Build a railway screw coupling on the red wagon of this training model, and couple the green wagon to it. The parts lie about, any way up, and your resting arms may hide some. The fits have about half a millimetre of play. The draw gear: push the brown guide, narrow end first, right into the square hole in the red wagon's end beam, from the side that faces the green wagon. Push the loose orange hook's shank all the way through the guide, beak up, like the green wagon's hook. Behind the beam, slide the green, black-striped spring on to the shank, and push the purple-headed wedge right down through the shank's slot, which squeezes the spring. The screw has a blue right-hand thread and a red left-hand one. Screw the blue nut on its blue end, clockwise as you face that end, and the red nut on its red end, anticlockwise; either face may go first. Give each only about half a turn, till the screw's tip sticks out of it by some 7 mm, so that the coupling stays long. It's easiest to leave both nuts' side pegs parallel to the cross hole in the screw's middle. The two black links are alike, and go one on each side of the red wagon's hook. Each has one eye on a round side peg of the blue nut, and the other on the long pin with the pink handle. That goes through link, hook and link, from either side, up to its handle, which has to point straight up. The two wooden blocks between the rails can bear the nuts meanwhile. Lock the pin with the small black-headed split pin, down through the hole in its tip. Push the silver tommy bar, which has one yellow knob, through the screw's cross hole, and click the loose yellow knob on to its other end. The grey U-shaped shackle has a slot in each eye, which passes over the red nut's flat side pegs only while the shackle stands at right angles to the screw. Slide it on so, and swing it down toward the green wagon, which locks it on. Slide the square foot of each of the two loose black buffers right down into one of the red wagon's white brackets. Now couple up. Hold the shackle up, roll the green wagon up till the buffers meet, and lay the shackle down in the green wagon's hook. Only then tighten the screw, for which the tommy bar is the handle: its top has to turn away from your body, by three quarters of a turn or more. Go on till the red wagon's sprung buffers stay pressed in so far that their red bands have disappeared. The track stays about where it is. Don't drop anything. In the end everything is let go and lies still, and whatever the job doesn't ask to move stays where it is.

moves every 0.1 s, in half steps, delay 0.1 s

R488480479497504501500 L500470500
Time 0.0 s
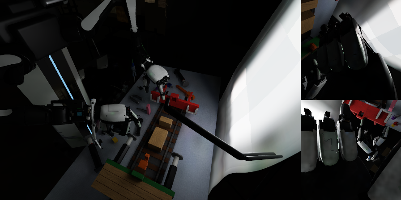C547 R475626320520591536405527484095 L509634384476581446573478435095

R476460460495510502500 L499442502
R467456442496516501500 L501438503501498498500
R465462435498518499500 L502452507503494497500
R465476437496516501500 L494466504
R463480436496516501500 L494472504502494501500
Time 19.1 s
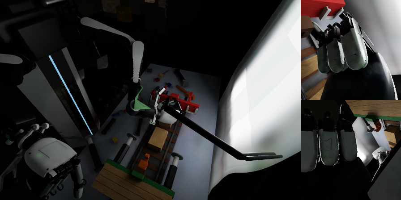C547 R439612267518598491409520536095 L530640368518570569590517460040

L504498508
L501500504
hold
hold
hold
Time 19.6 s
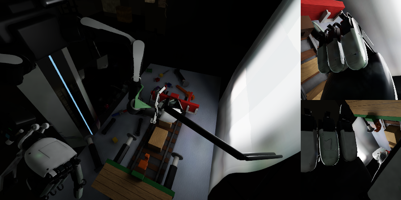C547 R439612267518598491409520536095 L530640369519570569590516460040

L499504502
L499504502
hold
L500502500
L500502500
L500502500
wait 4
L501502504498500499490
L503502510
L504500512
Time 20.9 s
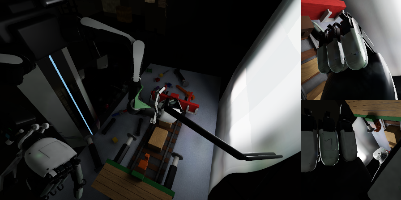C547 R439612267518598491409520536095 L530641370519570569590515459040

L505500510
L503500510
L505500510
L506500513
L506500515
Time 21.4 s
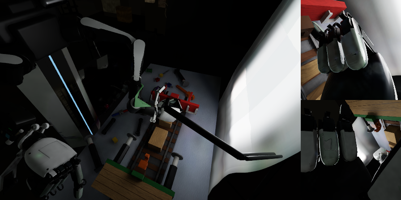C547 R439612267518598491409520536095 L530640370520570568590515458040

L506500515
L506500513
L506500513
L506500513
L506500513
L506500513
L504500512
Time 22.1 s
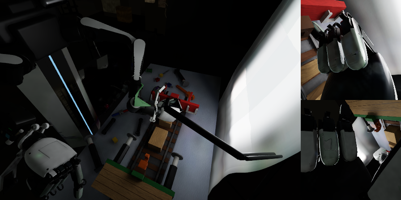C547 R439612267518598491409520536095 L531640370520571568589515458040

L504500508
hold
L494500487
L493502489
L495502490
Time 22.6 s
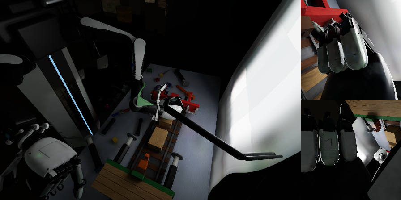C547 R439612267518598491409520536095 L532640374519569570591515461040

L496500492
L496500494
hold
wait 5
L504500508
L506500513498498499490
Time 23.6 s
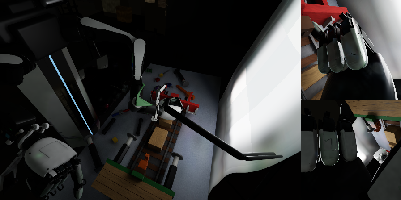C547 R439612267518598491409520536095 L532640373520570569590515459040

L507500517
L510500520
L509500518
L509500518
L508500520
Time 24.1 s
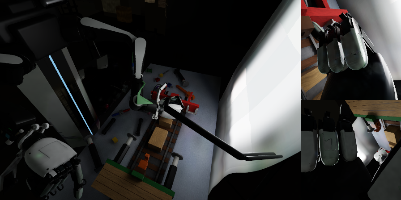C547 R439612267518598491409520536095 L533640375519571568590514460040

L507500517
L506500513
L504500508
L502502505
L502502505
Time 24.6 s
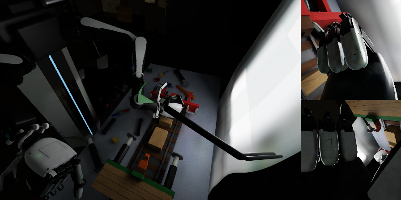C547 R439612267518598491409520536095 L533640376519571568590514459040

L502500505
L502500505
L502500505
L501502504
hold
L501500503500498500517
L501500503500498500517
L501500503500498500513
L501500503500498500509
L501500503500498500507
L501498503501500498506
